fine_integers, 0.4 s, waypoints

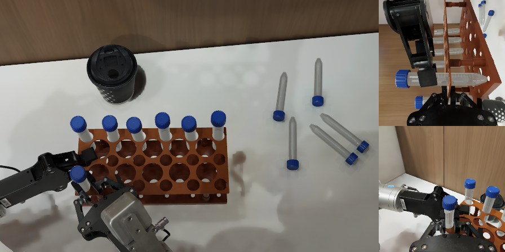R 475 151 225, 81 58 -13, 58 -81 0, 13. L 527 150 199, 35 -94 0, 0 1 -100, 4. Camera 208 35 970, 42 -4 -91, -10 -100 0
47547,15096,22454,-20012,-6450,-17572,1298,52686,14979,19884,-3658,20294,-20183,393

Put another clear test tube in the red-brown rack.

47476,15107,22150,-19978,-6612,-17545,2570,52693,15000,19827,-3636,20241,-20164,0
